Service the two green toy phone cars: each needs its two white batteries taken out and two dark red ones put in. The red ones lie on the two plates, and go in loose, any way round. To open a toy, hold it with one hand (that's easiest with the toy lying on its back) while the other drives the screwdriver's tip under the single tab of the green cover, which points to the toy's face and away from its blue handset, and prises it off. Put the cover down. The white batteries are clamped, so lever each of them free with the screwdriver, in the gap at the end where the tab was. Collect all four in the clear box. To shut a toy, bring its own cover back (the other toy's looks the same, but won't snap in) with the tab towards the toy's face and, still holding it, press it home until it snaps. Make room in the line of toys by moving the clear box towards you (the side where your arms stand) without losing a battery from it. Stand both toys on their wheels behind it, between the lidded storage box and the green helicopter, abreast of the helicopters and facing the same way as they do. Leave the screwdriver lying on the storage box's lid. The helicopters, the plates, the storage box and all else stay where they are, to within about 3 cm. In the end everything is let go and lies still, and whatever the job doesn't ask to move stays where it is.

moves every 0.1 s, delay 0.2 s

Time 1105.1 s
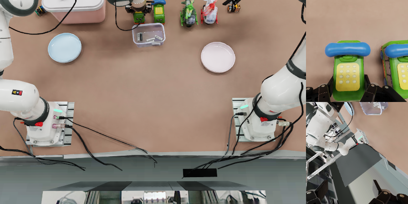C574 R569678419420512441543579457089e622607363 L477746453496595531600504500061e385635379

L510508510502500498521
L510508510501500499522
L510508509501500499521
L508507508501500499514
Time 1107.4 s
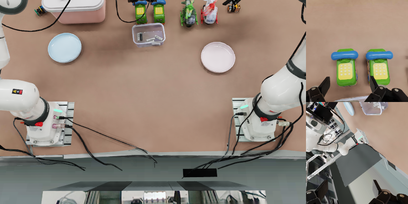C574 R569678419420512441543579457089e622607363 L483723451499594534600500501082e383626374

L488480486497501502500
L488491488496501502500
L489498489496501502500
L490501489496501502500
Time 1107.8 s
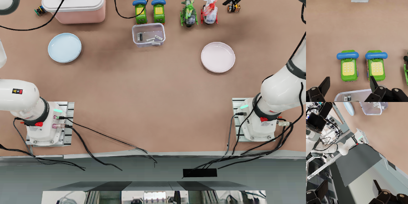C574 R569678419420512441543579457089e622607363 L483712450498593536600501501082e383620370

L491501489496501502500
L491501489496501502500
L491500490496501502500
L492499492497501501500
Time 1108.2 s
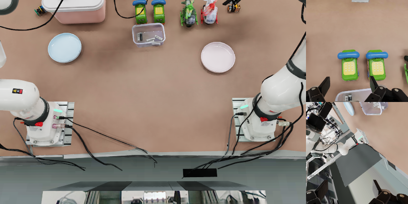C574 R569678419420512441543579457089e622607363 L482713449498594535600502501082e382619369

L494498495
L496498497
L499499499
hold
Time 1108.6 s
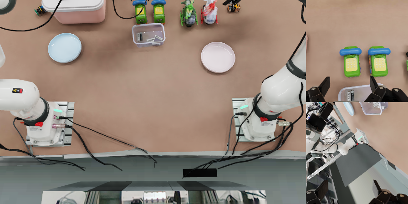C574 R569678419420512441543579457089e622607363 L480713447497595532600503500082e381618369

L502500500
L502501501
L502501501
L502501501
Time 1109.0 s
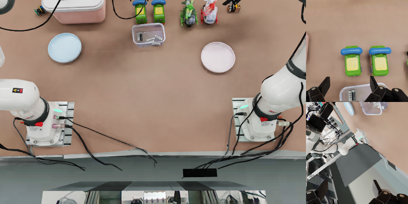C574 R569678419420512441543579457089e622607363 L480712447497595532600503500082e381617368

L502501501
L502501501
L502501501
L502501501
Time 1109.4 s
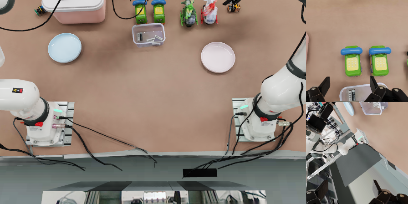C574 R569678419420512441543579457089e622607363 L480712447497595532600503500082e381617368

L502501501
L502501501
L502501501
L502501501
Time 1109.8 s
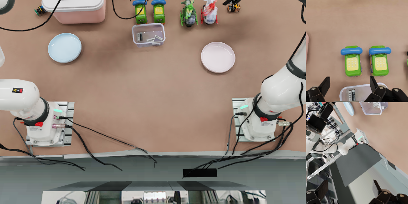C574 R569678419420512441543579457089e622607363 L480712447497595532600503500082e381617368

L502501501
L502501501
L502501501
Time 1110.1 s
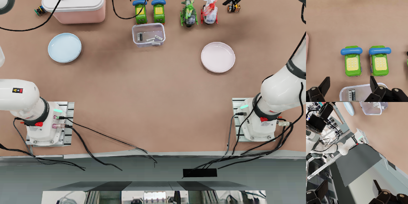C574 R569678419420512441543579457089e622607363 L480712447497595532600503500082e381617368

L502501501
L502501501
L502501501
done
